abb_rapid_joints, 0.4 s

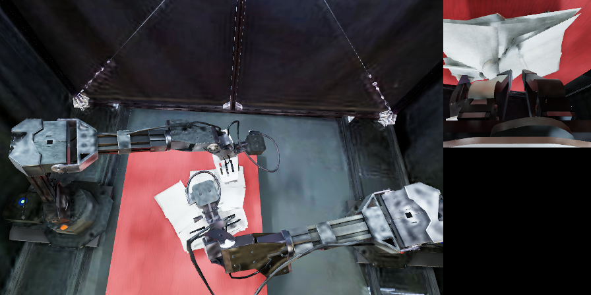R joints 13 25 -20 -33 76 87, -16 62 178, 48 27 -83, -42 91 6, 12. L joints 19 19 1 -1 53 4, 150 -3 110, 8 -29 -95, 97 24 1, 11. Camera -154 21 848, 45 1 -89, 6 -100 1
T_ROB_R: MoveAbsJ [13.5,25.3,-19.9,-33.3,75.8,86.6], vmax, fine, tool0;
T_ROB_R: g_MoveTo 11.9;
T_ROB_L: MoveAbsJ [18.6,18.7,0.8,-1.1,52.8,3.7], vmax, fine, tool0;
T_ROB_L: g_MoveTo 11.4;

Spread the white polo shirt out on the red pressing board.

T_ROB_R: MoveAbsJ [12.7,26.6,-24.1,-32.5,76.3,85.5], vmax, fine, tool0;
T_ROB_R: g_MoveTo 10.0;
T_ROB_L: MoveAbsJ [18.4,18.8,1.0,-1.1,52.6,3.4], vmax, fine, tool0;
T_ROB_L: g_MoveTo 0.0;
